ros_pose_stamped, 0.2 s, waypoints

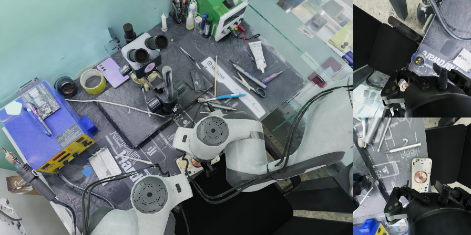R 390 -8 53, 0 0 -100, -100 10 0, 88. L 344 175 88, 0 1 -100, 85 53 0, 80. Camera 305 140 937, 27 -17 -95, -54 -84 0
right_pose: {position: {x: 0.3899, y: -0.0083, z: 0.0532}, orientation: {x: -0.672, y: 0.741, z: 0.000, w: 0.002}}
right_gripper: {position: 0.0876}
left_pose: {position: {x: 0.3438, y: 0.1753, z: 0.0881}, orientation: {x: -0.483, y: -0.876, z: -0.001, w: 0.003}}
left_gripper: {position: 0.0797}

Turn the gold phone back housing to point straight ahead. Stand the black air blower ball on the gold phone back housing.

right_pose: {position: {x: 0.3892, y: -0.0075, z: 0.0374}, orientation: {x: -0.672, y: 0.740, z: -0.001, w: 0.000}}
left_pose: {position: {x: 0.3437, y: 0.1747, z: 0.0755}, orientation: {x: -0.483, y: -0.875, z: -0.001, w: 0.003}}
left_gripper: {position: 0.0796}
